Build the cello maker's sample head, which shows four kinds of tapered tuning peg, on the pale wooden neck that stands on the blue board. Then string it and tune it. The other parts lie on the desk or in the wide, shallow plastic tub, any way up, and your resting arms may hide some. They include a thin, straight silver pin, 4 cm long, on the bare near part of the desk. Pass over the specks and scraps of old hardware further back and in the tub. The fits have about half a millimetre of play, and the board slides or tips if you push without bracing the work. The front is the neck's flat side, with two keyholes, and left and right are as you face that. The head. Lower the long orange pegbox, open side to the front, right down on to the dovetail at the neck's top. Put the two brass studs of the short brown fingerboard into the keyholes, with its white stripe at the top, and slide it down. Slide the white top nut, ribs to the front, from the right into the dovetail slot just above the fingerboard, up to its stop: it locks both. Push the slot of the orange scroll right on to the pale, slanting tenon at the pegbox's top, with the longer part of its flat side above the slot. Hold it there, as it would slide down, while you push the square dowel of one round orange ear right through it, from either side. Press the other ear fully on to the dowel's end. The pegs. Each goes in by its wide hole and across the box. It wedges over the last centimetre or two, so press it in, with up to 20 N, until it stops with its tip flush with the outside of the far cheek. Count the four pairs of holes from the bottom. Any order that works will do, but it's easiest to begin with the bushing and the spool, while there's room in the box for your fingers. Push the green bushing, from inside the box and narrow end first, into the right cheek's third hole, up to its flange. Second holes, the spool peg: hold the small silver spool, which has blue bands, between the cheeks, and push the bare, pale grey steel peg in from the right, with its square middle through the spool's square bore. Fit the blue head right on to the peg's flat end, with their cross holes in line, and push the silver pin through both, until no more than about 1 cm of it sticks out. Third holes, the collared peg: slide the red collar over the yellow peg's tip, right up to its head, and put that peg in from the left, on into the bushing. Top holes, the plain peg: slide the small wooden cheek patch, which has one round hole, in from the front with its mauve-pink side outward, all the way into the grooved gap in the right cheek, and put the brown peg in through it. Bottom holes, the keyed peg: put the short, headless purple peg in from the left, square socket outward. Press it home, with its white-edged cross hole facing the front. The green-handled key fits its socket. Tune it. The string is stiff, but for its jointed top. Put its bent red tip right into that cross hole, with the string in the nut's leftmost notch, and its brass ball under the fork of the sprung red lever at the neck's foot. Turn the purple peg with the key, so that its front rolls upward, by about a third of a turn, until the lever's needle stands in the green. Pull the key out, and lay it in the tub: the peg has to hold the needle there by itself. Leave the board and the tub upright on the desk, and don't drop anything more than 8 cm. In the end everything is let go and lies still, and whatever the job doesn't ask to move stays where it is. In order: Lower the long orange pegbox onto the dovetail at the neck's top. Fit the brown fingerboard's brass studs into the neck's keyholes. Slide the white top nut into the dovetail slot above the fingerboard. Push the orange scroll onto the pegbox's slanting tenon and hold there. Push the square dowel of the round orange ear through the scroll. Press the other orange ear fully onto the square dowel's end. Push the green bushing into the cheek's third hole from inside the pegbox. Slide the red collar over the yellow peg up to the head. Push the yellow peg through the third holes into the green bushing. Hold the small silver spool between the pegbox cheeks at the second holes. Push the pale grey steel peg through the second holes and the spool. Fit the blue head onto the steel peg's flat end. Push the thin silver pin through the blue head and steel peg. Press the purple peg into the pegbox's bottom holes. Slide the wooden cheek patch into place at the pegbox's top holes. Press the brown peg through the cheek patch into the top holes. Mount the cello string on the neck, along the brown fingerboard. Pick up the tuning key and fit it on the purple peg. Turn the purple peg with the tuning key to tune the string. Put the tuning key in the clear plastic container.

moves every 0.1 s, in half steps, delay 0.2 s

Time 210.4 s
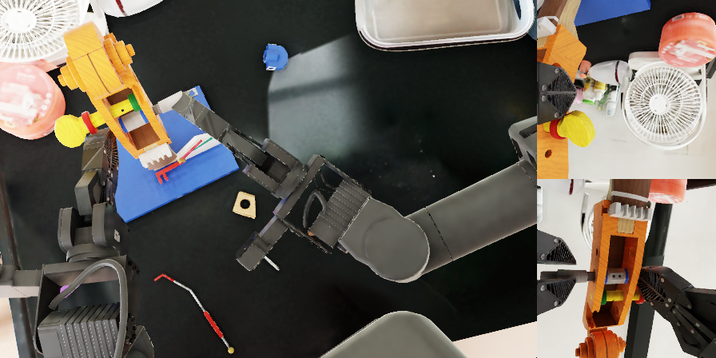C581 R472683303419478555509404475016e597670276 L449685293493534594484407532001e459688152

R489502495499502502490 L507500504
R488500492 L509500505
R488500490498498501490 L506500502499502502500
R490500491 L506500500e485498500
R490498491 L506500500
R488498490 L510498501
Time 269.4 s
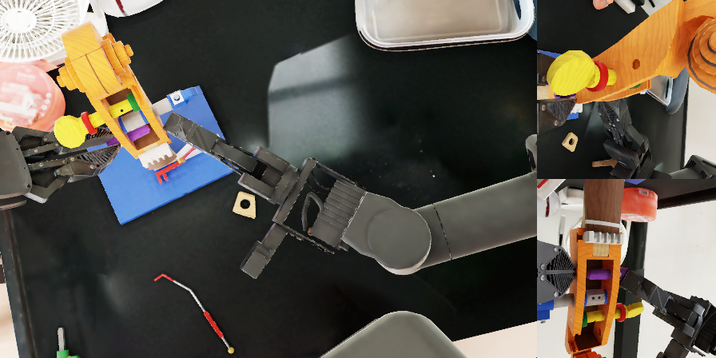C581 R467691299413487547507401486001e601672271 L452690291579550536542500409015e412663183

hold
hold
hold
L502498501500500500514
L502498501500500500508
L502500501500500500506
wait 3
L490496497
L483492493
L478488491
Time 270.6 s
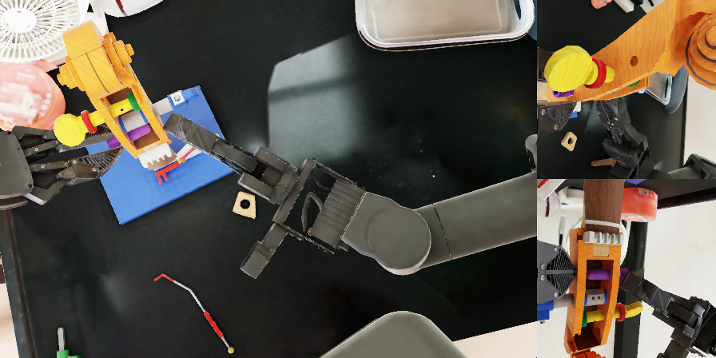C581 R467691299413487547507401486001e601672271 L452690291579550536542500409022e412663183

L473486492
L481490494500500500483
L488496498500498500483
L494500500500498500488
L494502500
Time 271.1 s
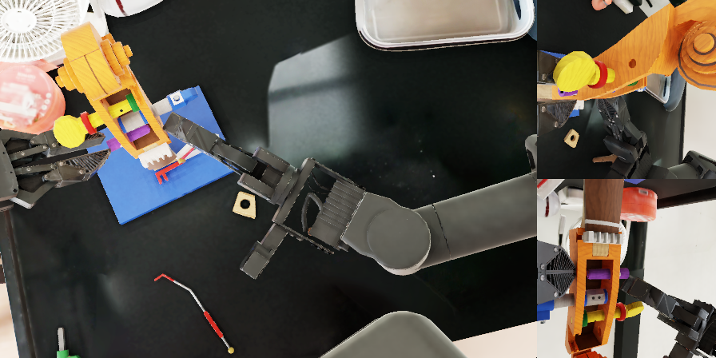C581 R467691299413487547507401486001e601672271 L449688289579550536541500409012e411662181

L494502498
L494502498
L496502501
hold
hold
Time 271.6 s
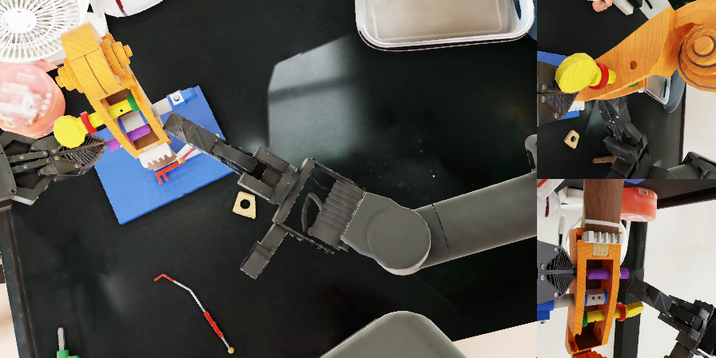C581 R467691299413487547507401486001e601672271 L448687289579550536542500409002e411662181

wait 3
L488502498512500508500
L478506495525500514500
L479512494527502506500
L485516493528504498500
L490520499522504488500
L496520499518504482500
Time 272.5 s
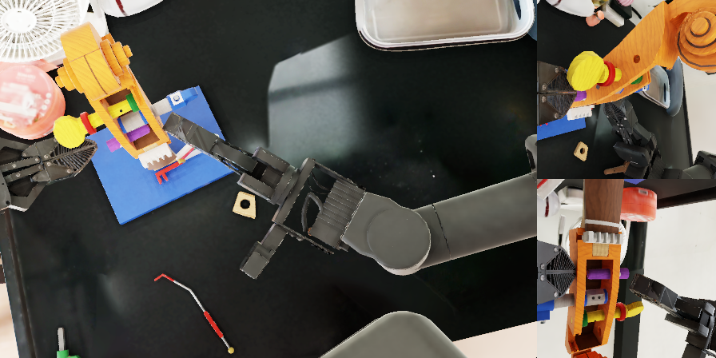C581 R467691299413487547508401486001e601672271 L445689289577545544540520410002e413664177

L504518501511502476500
L506516500506502475500
L506512502504502480500
L508508502501502484500
L510506503498502480500
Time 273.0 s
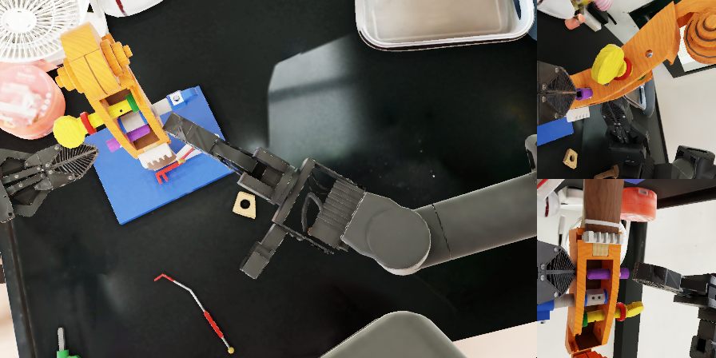C581 R467691299413487547508401486001e601672271 L445692289585526546541522412002e418670179

L511506504498502480500
L511506504498502485500
L506502502498500493500
hold
hold
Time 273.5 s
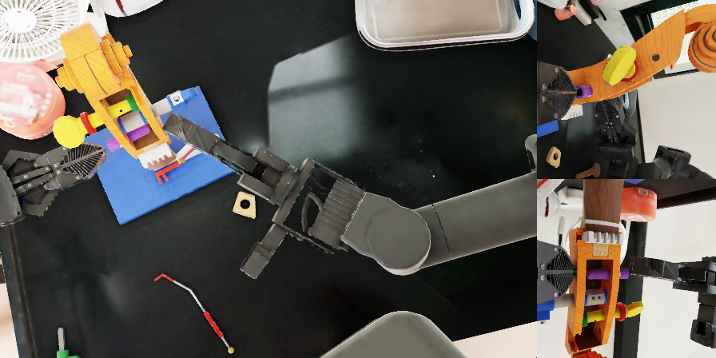C581 R467691299413487547508401486001e601672271 L447694289588516544542515411002e422673182

hold
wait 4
R501500498501500498500 L504498501
R499498496501502496500 L508496502
R501498496 L511498504502500499500
R499498498 L513500504
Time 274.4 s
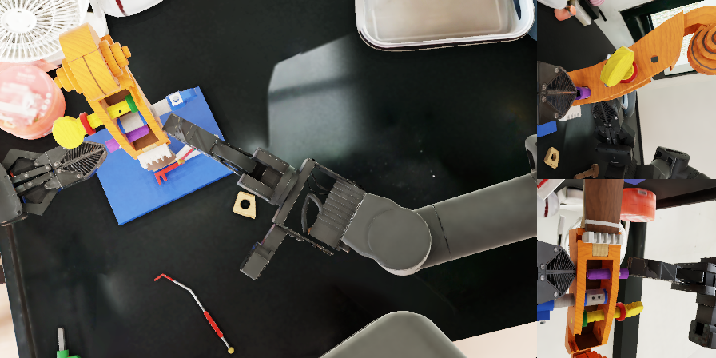C581 R467691298413488548506401485001e601672271 L448693290588516545543515411002e422673182

R497498495 L517500505
R495496494499500502500 L518498503
R494494492 L522498505500504500500
R493494489498496501500 L524498505
R492492485 L528498504
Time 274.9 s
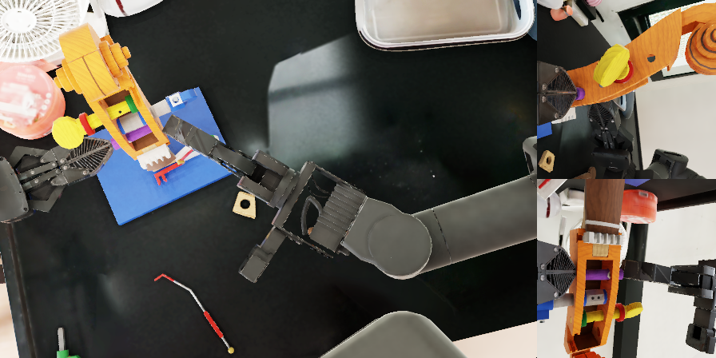C581 R467691298413488548506401486001e601673270 L450693291588515545543515411002e422674182

R489492482 L528498504502504499500
R490492484 L524498503
R490492484499496504500 L524500503
R488492484499496504500 L523500501
R488492484 L523500501
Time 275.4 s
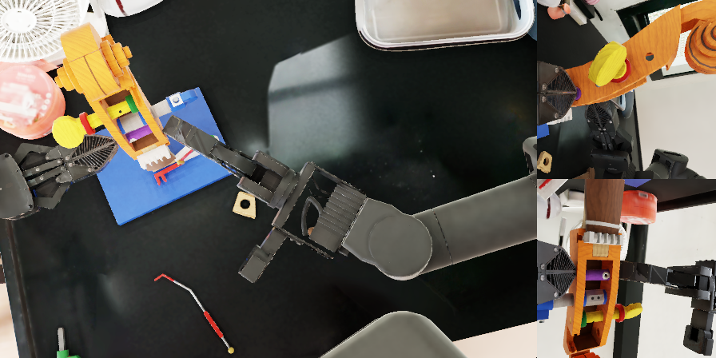C581 R467691298413489549505401486001e601673270 L451693292588515545543515411002e422674183

R491492489 L516500501
R494494492501498502500 L513502500500502500500
R497496497 L509504499
R497496497 L509502499
R498498499501500498500 L504504499
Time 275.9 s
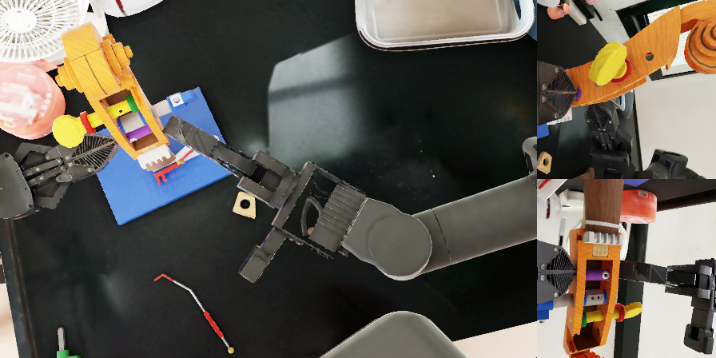C581 R467691298413488548506401486001e601673270 L451693292588515545543516411002e423674183

R501500502 L499504498499500502500
L501504498
L501504498
L502504499
hold
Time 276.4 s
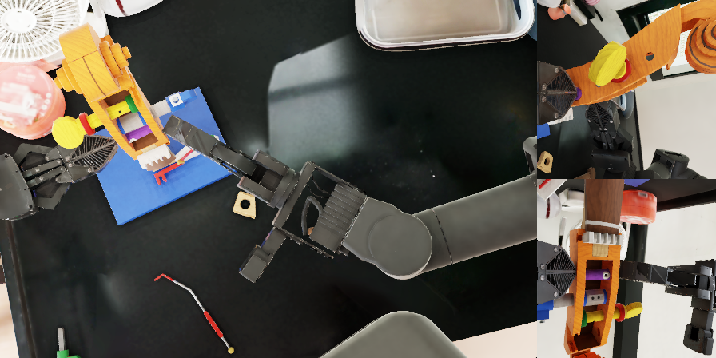C581 R467691298413488548505401486001e601673270 L451693292588515545543516411002e422674182

hold
R518502495 L482500490
R536504486502502501500 L460496479
R554508487 L462494474505504506500
R562510494 L477494472510506509500
R572508503 L495498469512508514540
